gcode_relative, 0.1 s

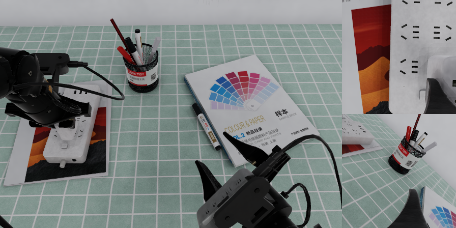R 235 -43 169, 89 43 -17, 44 -68 58, 55. L 362 240 96, 32 -1 -95, -4 -100 0, 28. Camera 11 33 553, 62 -2 -78, -3 -100 0

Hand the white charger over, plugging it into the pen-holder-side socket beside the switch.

T1 G91 G1 X0.0 Y0.0 Z0.0 A0.0 B0.0 C0.0 S55.0
T2 G91 G1 X-0.6 Y-0.1 Z-2.3 A0.0 B0.0 C0.0 S0.0
